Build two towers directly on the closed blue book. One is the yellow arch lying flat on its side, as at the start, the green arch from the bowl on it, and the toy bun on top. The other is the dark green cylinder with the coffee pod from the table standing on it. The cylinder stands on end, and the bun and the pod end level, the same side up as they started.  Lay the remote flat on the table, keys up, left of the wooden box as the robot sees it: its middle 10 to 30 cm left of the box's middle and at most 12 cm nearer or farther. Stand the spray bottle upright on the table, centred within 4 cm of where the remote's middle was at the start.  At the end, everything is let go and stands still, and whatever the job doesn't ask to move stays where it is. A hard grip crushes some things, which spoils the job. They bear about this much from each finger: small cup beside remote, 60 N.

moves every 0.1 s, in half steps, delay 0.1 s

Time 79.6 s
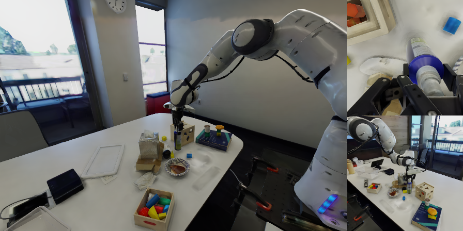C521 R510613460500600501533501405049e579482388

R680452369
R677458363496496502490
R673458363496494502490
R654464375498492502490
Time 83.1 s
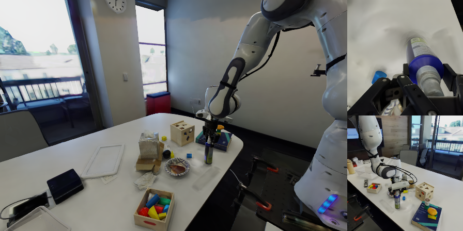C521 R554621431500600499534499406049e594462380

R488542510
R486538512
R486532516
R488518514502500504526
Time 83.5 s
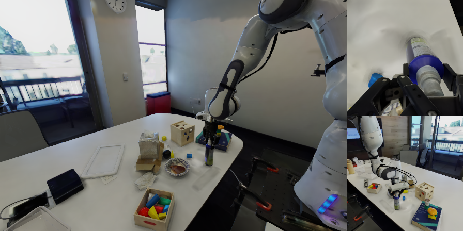C521 R554623430501600498534498406049e594464381

R490510510502500504526
R492502506502500504526
R496492502502500504519
R496476500502500504510
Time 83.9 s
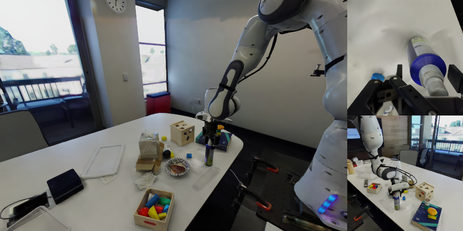C521 R554623431501600499534499406073e594463381

R498462498
R498428494
R500398492
R502378490496502502504
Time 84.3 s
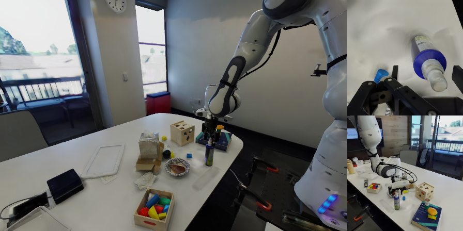C521 R553615432500600501535501406075e596459376

R506368490
R506382486496502500509
R506400486496502500506
R504430484496502502507
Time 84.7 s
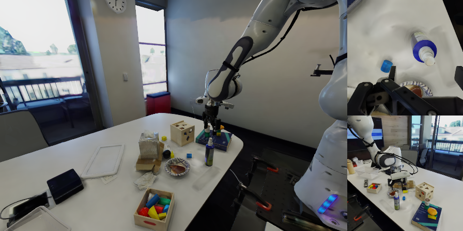C521 R553596432501600501534501406085e601450366

R502454486
R502478488
R502494490
R500504492
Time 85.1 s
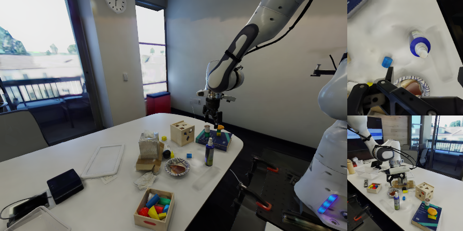C521 R554590431501600501534501406087e603447359

R498506494
R496506496
R496504496
R496504498
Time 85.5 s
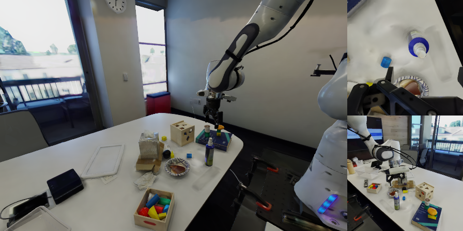C521 R554590431500600500534500406087e603446359

R496504500
R496504500
R496506500
R496506502
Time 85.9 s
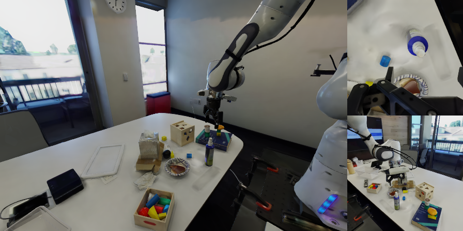C521 R554590430499600499533500406087e604446359

R498506502
R498504504
R498502504
R498500506
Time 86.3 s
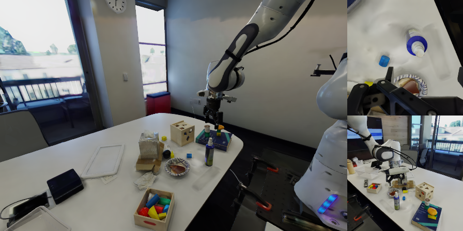C521 R554591430500600499533499406087e604447359

R498500506
R498500506
R498500506
R498500504
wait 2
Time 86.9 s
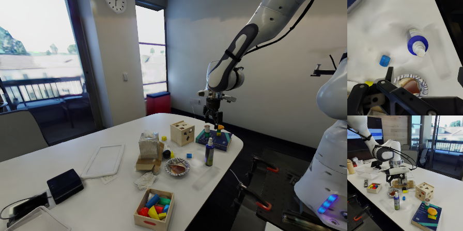C521 R553590430499600499533499406087e604447360

hold
hold
hold
hold
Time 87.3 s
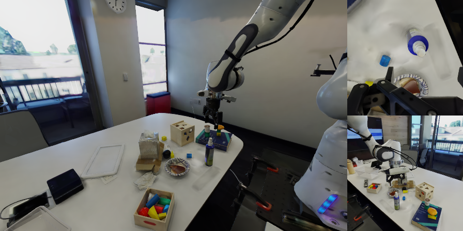C521 R553591430499600499533499406087e604447360

hold
hold
hold
hold
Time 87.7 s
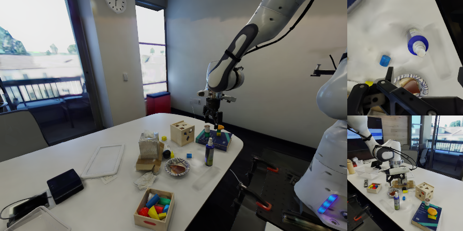C521 R553591430499600499533499406087e604447360

hold
hold
hold
hold
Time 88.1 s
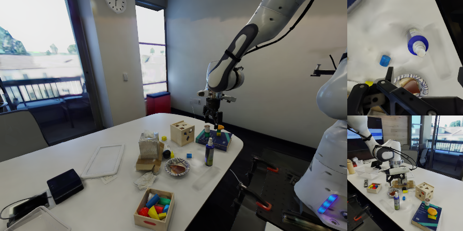C521 R553591431499600499533499406087e604447360

done
